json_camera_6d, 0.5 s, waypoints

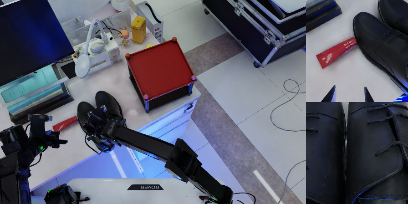R -208 113 888, -25 -3 97, 87 -44 22, 17. L -378 120 764, 6 -24 97, 100 5 -4, 29. Camera 908, -1 -46 -89
{"right": {"position": [-0.208, 0.113, 0.888], "rotation": [-0.415, -0.899, -0.137, 0.874, -0.436, 0.216], "gripper": 0.017}, "left": {"position": [-0.378, 0.120, 0.764], "rotation": [0.039, -0.969, -0.244, 0.998, 0.051, -0.045], "gripper": 0.029}}

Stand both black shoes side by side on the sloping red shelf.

{"right": {"position": [-0.188, 0.095, 0.849], "rotation": [-0.426, -0.895, -0.131, 0.875, -0.444, 0.192], "gripper": 0.000}, "left": {"position": [-0.378, 0.121, 0.764], "rotation": [0.039, -0.969, -0.244, 0.998, 0.051, -0.045], "gripper": 0.030}}
